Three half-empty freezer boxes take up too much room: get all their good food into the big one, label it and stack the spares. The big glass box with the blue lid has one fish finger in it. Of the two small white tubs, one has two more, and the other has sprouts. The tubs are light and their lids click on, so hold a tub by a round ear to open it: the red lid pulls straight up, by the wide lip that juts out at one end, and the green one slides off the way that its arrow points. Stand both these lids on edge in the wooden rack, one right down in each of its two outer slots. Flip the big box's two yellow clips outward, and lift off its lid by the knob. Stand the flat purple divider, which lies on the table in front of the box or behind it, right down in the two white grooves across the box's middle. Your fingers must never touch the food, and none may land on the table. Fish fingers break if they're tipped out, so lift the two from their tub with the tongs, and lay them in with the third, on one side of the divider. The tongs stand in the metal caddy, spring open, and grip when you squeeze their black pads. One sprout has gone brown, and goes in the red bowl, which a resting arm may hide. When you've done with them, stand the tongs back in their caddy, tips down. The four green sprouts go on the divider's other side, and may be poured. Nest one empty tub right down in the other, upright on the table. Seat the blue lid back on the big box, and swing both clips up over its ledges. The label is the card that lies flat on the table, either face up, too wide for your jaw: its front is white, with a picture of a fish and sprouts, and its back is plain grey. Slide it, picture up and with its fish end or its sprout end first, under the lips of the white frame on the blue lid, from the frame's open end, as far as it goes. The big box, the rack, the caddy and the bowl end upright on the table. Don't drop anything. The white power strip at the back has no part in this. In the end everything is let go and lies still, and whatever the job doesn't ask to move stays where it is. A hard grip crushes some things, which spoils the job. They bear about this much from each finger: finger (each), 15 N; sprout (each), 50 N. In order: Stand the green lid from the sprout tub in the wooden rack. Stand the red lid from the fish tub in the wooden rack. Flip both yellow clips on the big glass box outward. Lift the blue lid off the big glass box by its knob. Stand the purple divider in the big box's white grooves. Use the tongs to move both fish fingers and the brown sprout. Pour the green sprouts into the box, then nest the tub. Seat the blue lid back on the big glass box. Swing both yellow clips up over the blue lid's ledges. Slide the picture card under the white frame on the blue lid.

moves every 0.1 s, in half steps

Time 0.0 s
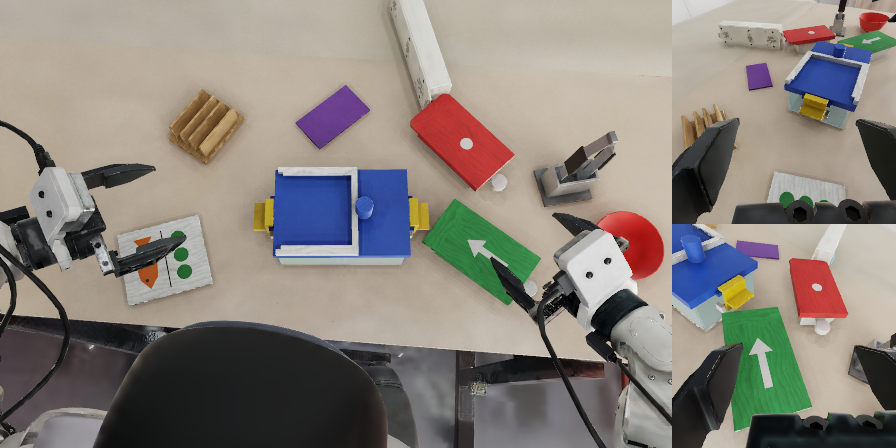C573 R555645292455551573578483560081e563630212 L459638300584534543545502411081e420631234

R514506479494494501460 L508500499509502502460
R529512460487488505460 L517498495517504505460
R543526447483484505473 L525498493526506507460
R545534445483484507492 L529496493530508509476
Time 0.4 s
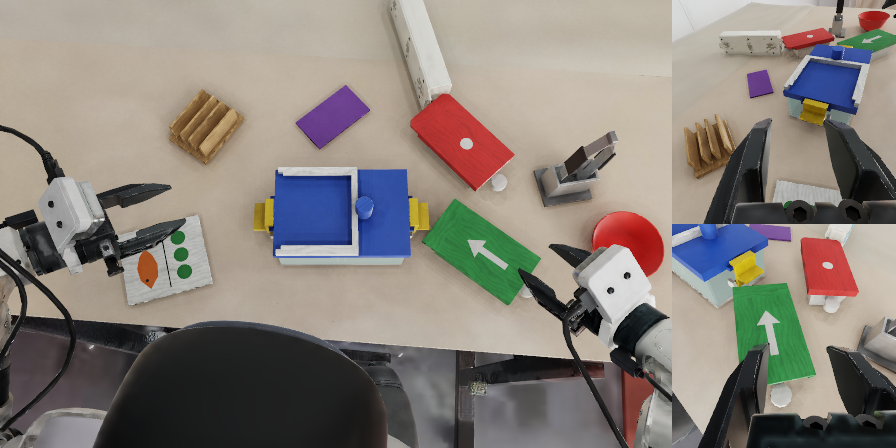C573 R560649285448556565574490567041e564628210 L462637299584531544543511411031e421633232

R541540446485484507500 L529496493530508509488
R540548450485486505500 L535496490534510510500
R536556455484486503500 L541498488541510511500
R523540469490490502500 L546496485545512512500
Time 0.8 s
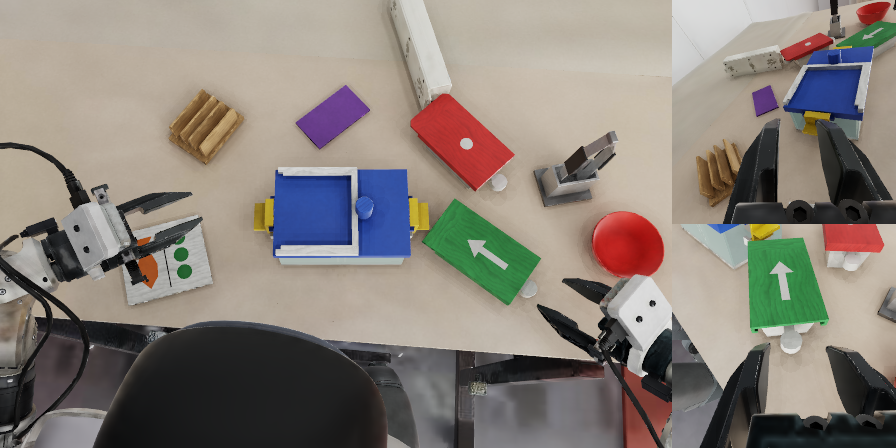C573 R566657277441559556568499573040e564627211 L467637298585525547538532413024e425636230

R511522484494494501500 L548496485545512514500
R501506496e510484498 L550496485545514514500
Re509482496 L550496485545514514500
L550496483545514514500
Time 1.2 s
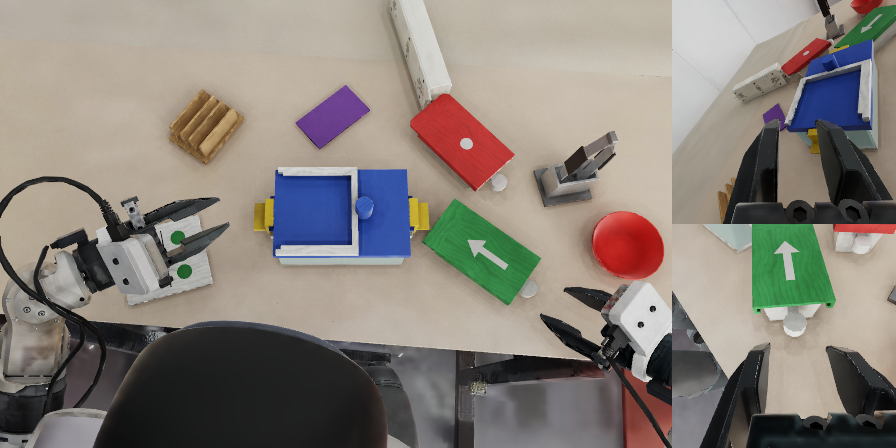C573 R566659276440560553566500575040e566626212 L475636297586520548530557423024e429640228

L550494483547512514500
L550494483547514512500
L552494482547514512500
L550496485545514512500
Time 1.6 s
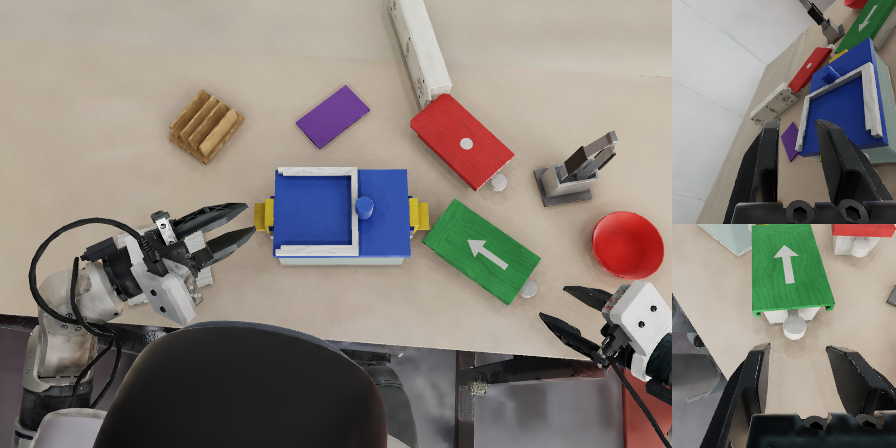C573 R566658276440559553567500575040e566626212 L482634295587513547520578441024e433643228

Re507484495 L552496482545514512500
Re507484495 L552496482545514512500
L551498480545514512500
L549498481543514510500
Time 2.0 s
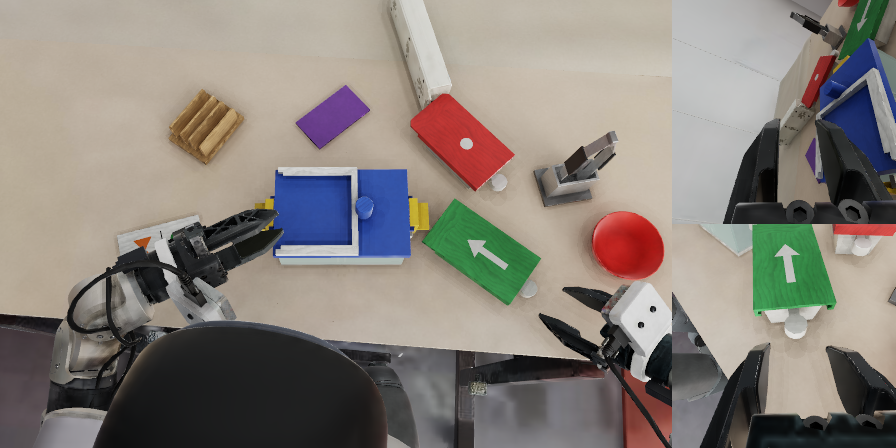C573 R566659276440559553567501575040e566624211 L490633293589508544510592463024e438645229

L547498481541514511500
L536498485528510507500
L532498486523510506500
L528498487519508505500
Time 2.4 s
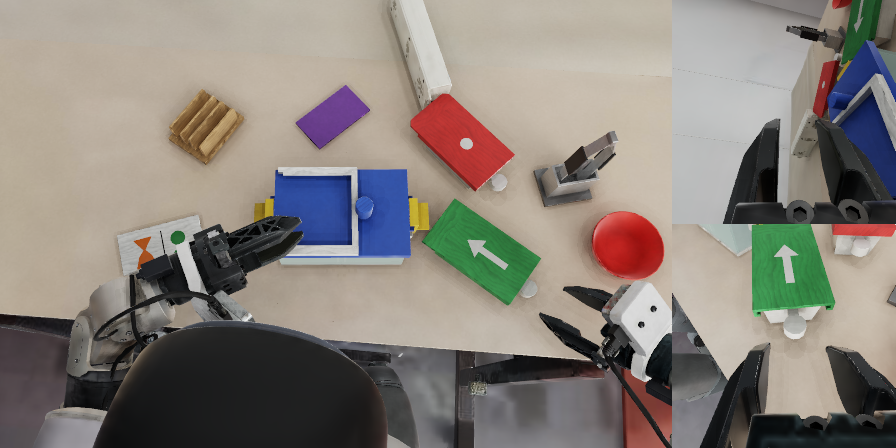C573 R566659276440559553567501575040e567624211 L495633292591505541504598480024e441647231

L528496487521508502500
L526496487519508503500
Re506488497 L521496490512508500500
Re506488497 L519496490510506500500
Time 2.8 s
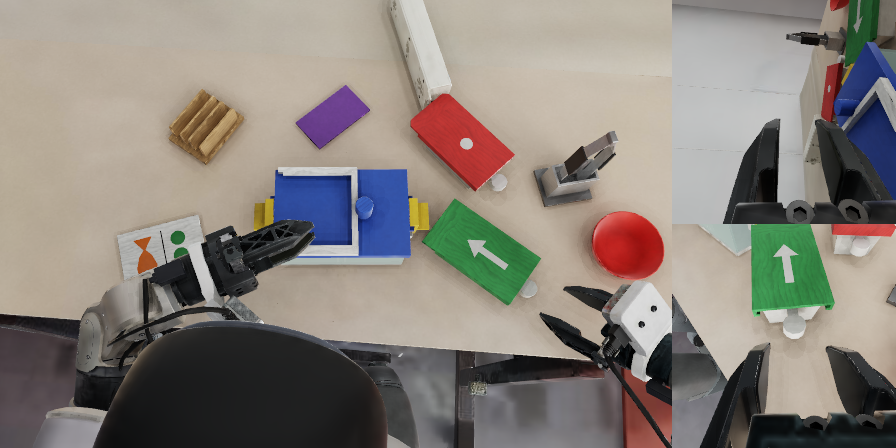C573 R566658276440560553567500575040e567623211 L498632291592504539500599490024e443648232

L521496490512506500500
L522494488514508501500
L518494489510508500500
L513496492504506499500
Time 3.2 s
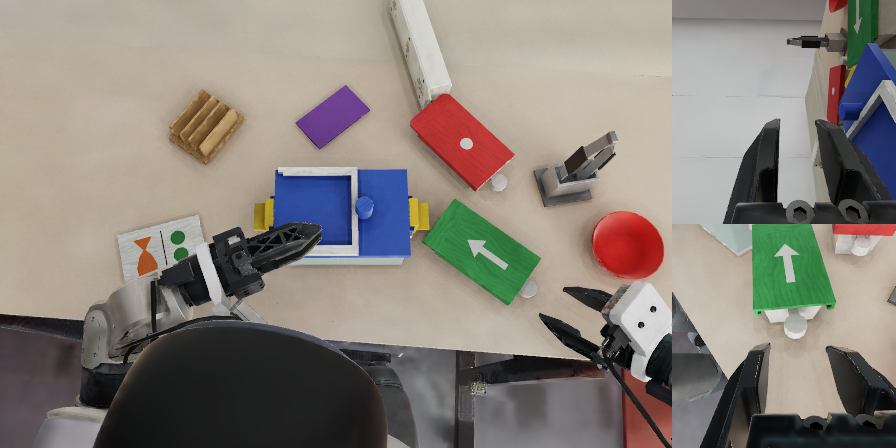C573 R566659276440560553567501575040e567623211 L500632290593503538498600497024e444648233

L511496492
L509494492
L509494492
L509494492
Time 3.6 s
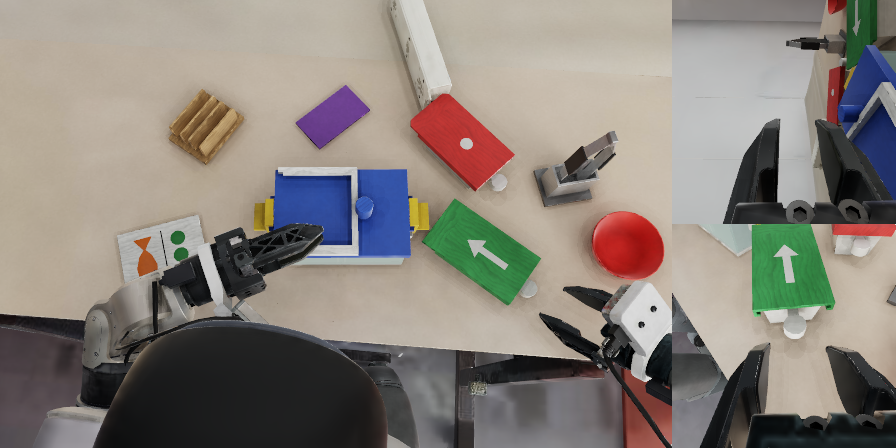C573 R566659276440560553567501575040e567622211 L500632290593503537498600497024e444648233

L507494495
L505494495
L504496497
hold
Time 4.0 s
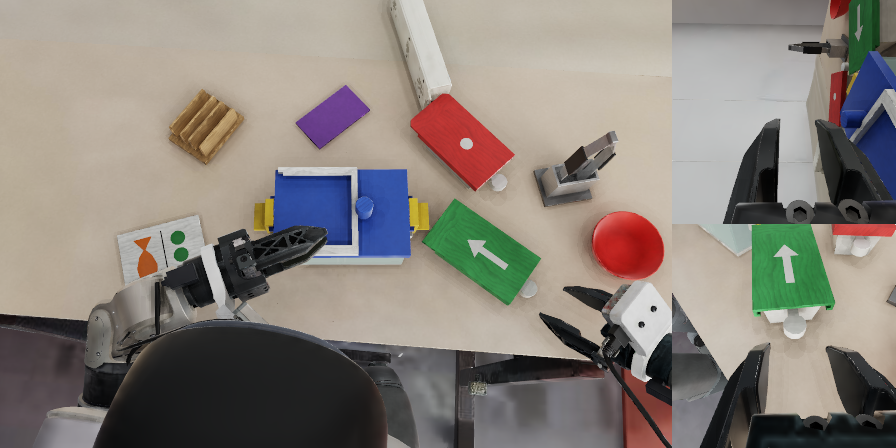C573 R566658276440560553567501575040e567623211 L501632289593502536499600497024e444648233

hold
hold
R489510508
R481516516
R475520521
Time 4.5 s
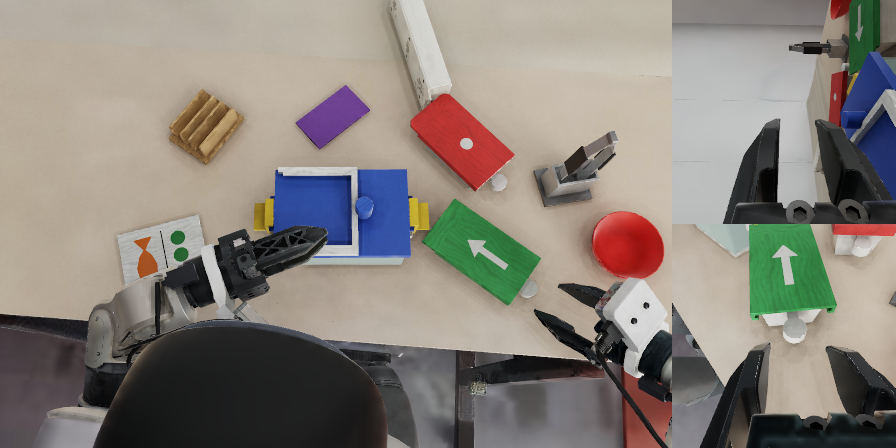C573 R565660277440559554567501574040e567623212 L501632289593502536499600497024e444648233

R482516513
R486514511
R486512511
R484512513
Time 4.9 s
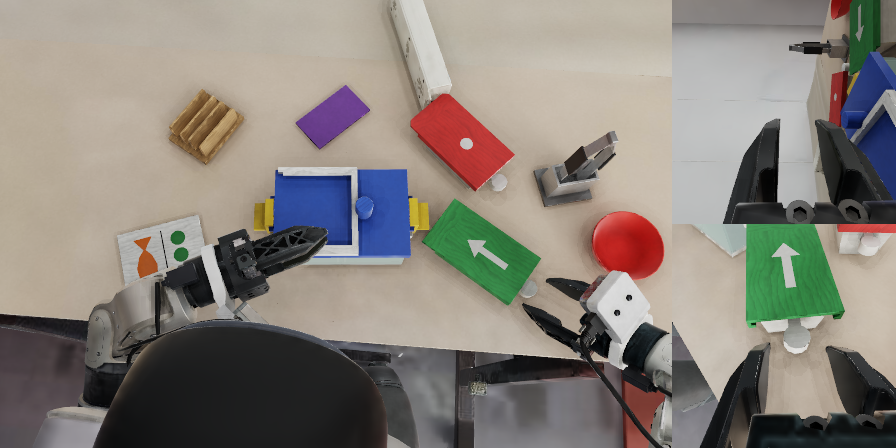C573 R563662280440559554567501574040e567625213 L501632289593502536499600497024e444648233

R487510508
R487510508
R488508510
R486510513
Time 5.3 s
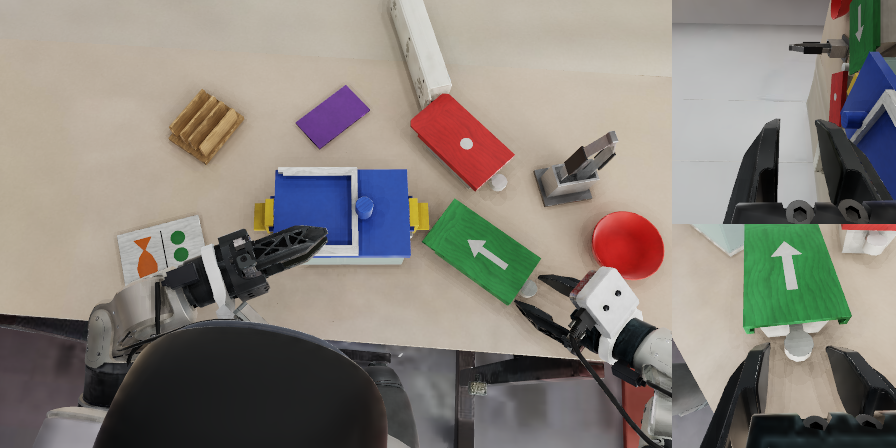C573 R561664281440560553567501574040e566626214 L501632289593502536499600497024e444648233

R488508510
R491506506
R494502503
R494500503502498500460
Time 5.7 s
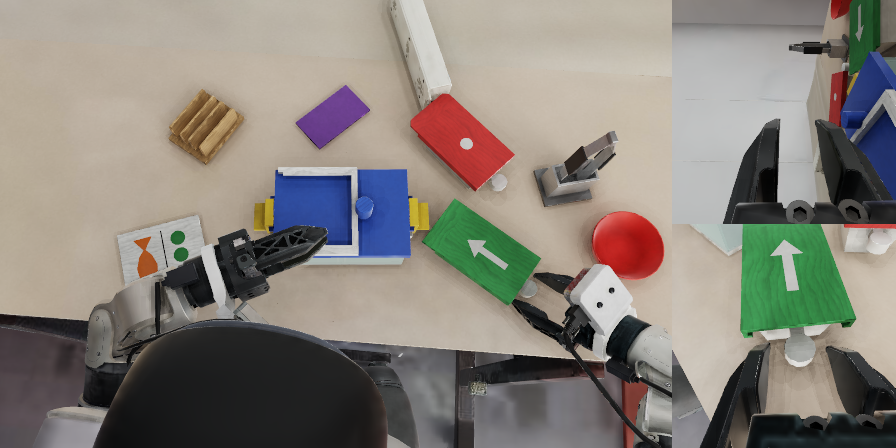C573 R560665282440560553567501574033e566626214 L501632289593502536499600497024e444648233

R494500503502498500460
R496500503502498500474
R496500503502498500480
R498500502502498500480
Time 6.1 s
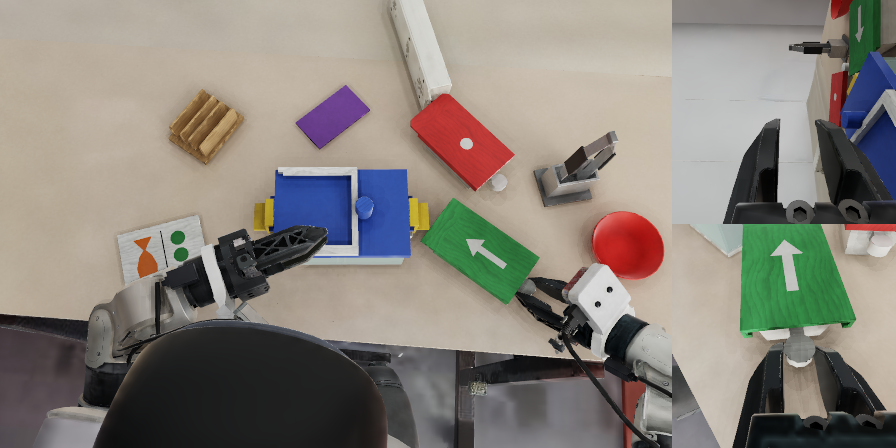C573 R560665282440559554567500575020e566627215 L501632289593502536499600497024e444648233

R498500500500500500480
hold
hold
hold
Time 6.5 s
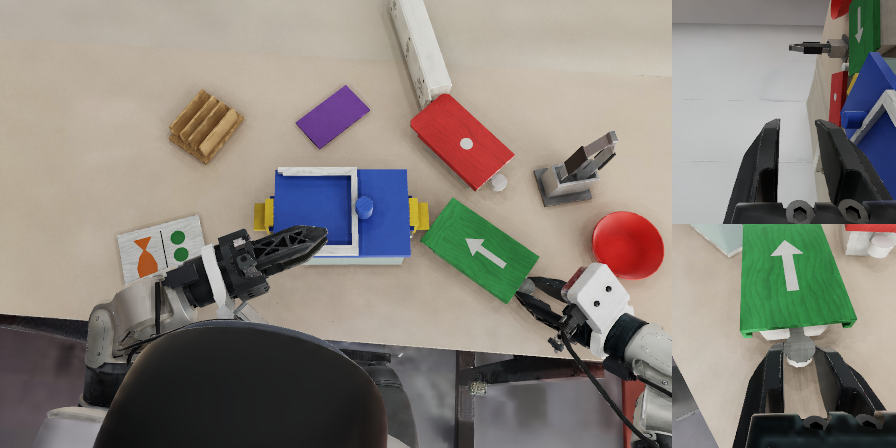C573 R560665282440559553567500575020e566627215 L501632289593502536499600497024e444648233

hold
R500472500
R500444500
R491414506502496502490
R480400514504492501490
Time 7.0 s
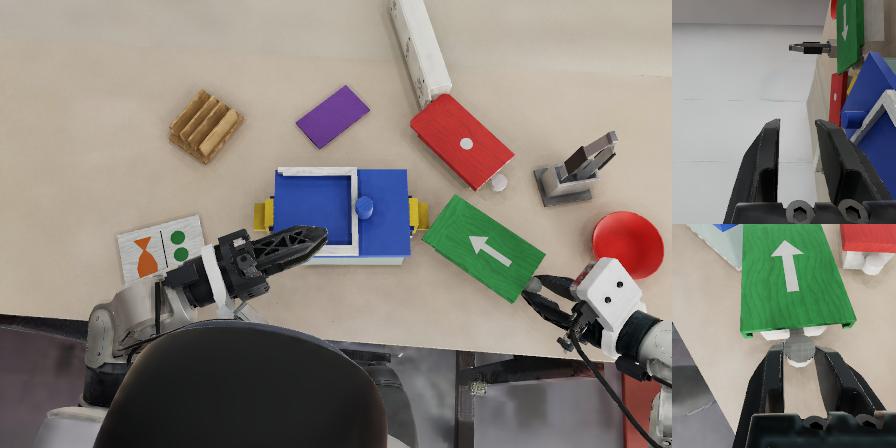C573 R559656281440561551565501576020e568622213 L501632289593502536499600497024e444648233

R453398521505478503490
R431398525503468504490
R427424526503466504490
R438454517500472502490
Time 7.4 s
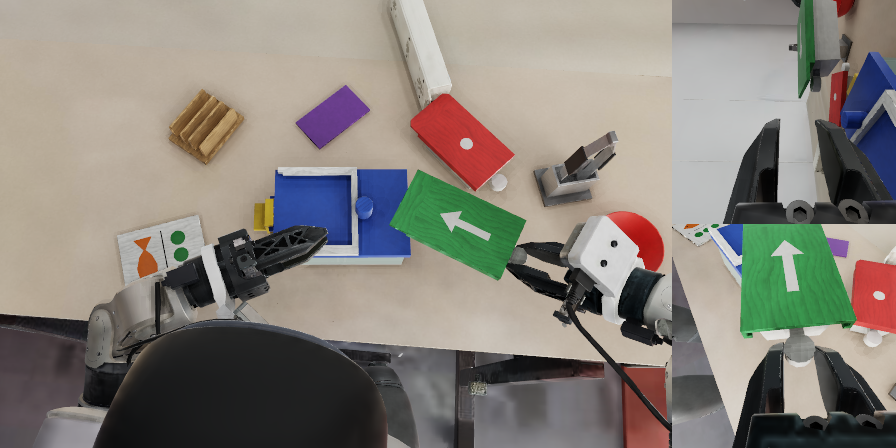C573 R548641286431560541551499586020e571615218 L501632289593502536499600497024e444648233

R453480511498480502490
R465486508498484502490
R477488506498490502490
R481490506498492502490
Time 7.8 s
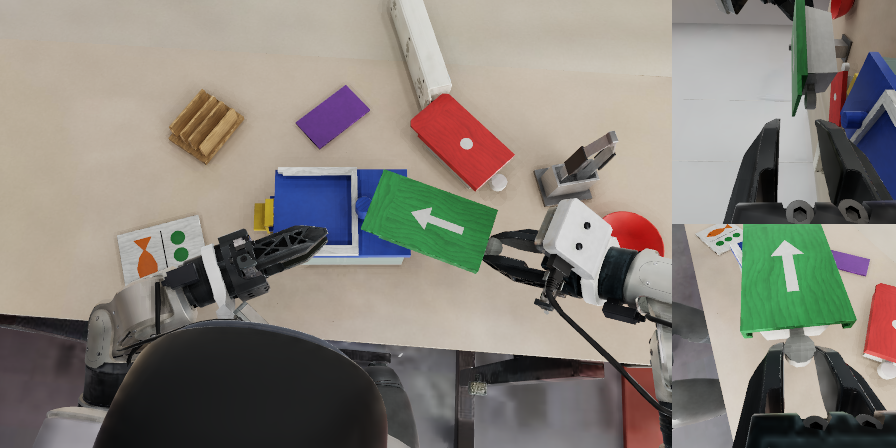C573 R542639287427560534543500590020e572615223 L501632289593502536499600497024e444648233

R483492505500492500490
R483490507500490500490
R485492507500492500490
R485494507500492500490
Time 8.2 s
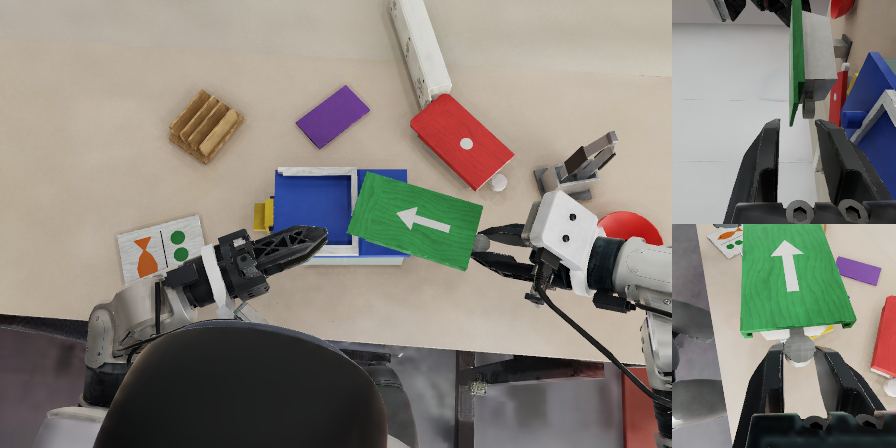C573 R539638288425560529537501593020e572614225 L501632289593502536499600497024e444648233

R487496508500494500490
R491494508
R499496504
R503496504
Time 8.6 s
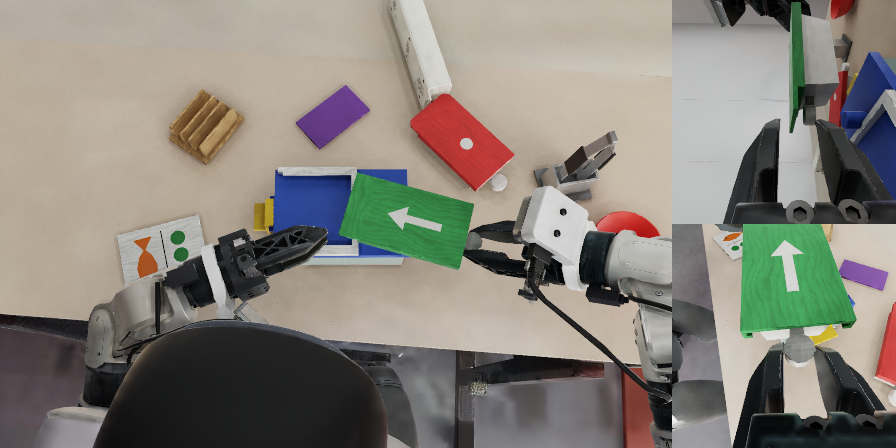C573 R537638288424560527535502594020e572615227 L501632289593502536499600497024e444648233

R503496506
R503496506
R503496506
R503496504
R503496504
